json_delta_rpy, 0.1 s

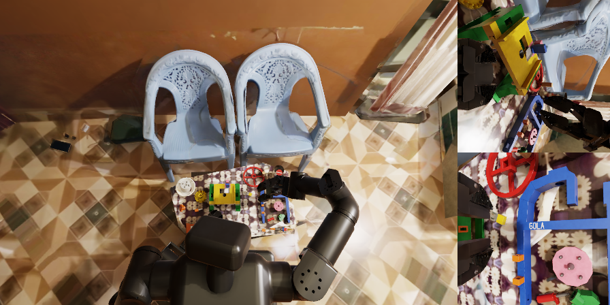R 405 -179 87, -1 40 -92, -100 -1 0, 29. L 292 46 80, 73 -59 -35, -63 -78 1, 0. Camera 35 -27 1405, 43 2 -90, 2 -100 -1

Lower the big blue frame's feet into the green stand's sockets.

{"right": {"position": {"x": 1.1, "y": -15.3, "z": -5.8}, "rotation": {"roll": -5.1, "pitch": -0.1, "yaw": 0.4}, "grip": 0.42}, "left": {"position": {"x": 0.2, "y": -0.4, "z": -0.2}}}
